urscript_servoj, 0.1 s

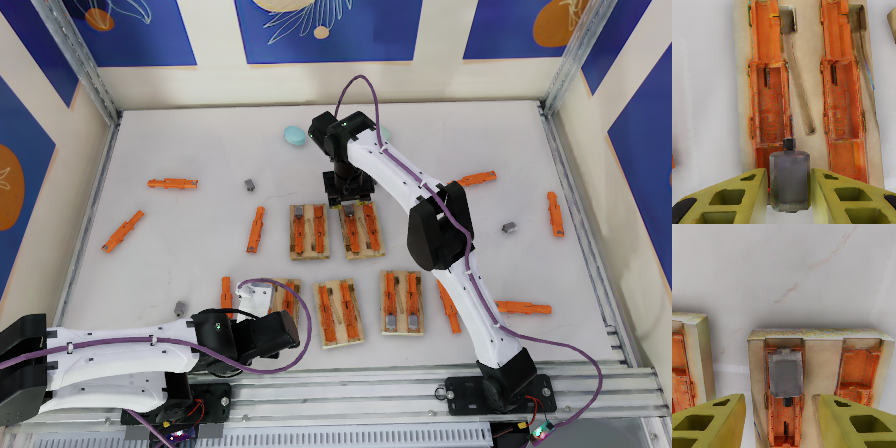R joints 34 145 139 -82 2 28, 412 -34 55, 4 -1 -100, 11 -99 1, 36. L joints -73 61 28 -40 -26 -62, 129 143 45, 50 -11 -86, -12 -99 6, 19. Camera -178 -4 954, 51 0 -86, -3 -100 -2
servoj([0.6016, 2.5300, 2.4205, -1.4272, 0.0389, 0.4926]) # right
rq_move(155) # right
servoj([-1.2656, 1.0582, 0.4821, -0.6980, -0.4561, -1.0789]) # left
rq_move(203) # left

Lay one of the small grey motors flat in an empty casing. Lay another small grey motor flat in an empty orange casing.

servoj([0.6036, 2.5286, 2.4045, -1.4157, 0.0395, 0.4941]) # right
servoj([-1.2591, 1.0761, 0.4833, -0.7060, -0.4577, -1.0985]) # left
rq_move(237) # left
